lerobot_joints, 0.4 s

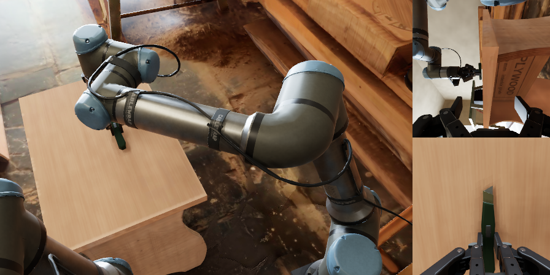R joints -42 -119 -64 -88 92 46, 556 153 611, -1 -1 -100, 4 -100 1, 21. L joints -3 -103 -121 -137 49 271, 316 431 574, 59 -81 1, 0 -1 -100, 87. Camera -165 152 1417, 58 -22 -78, -35 -94 0
{"right_j1.pos": -41.8, "right_j2.pos": -118.7, "right_j3.pos": -64.5, "right_j4.pos": -87.7, "right_j5.pos": 91.7, "right_j6.pos": 45.8, "right_grip.pos": 24, "left_j1.pos": -3.3, "left_j2.pos": -103.4, "left_j3.pos": -121.4, "left_j4.pos": -137.2, "left_j5.pos": 49.1, "left_j6.pos": 270.8, "left_grip.pos": 99}

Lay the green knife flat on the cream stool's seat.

{"right_j1.pos": -41.8, "right_j2.pos": -118.7, "right_j3.pos": -65.2, "right_j4.pos": -86.9, "right_j5.pos": 91.7, "right_j6.pos": 45.8, "right_grip.pos": 0, "left_j1.pos": -3.3, "left_j2.pos": -103.4, "left_j3.pos": -121.4, "left_j4.pos": -137.2, "left_j5.pos": 49.1, "left_j6.pos": 270.8, "left_grip.pos": 100}
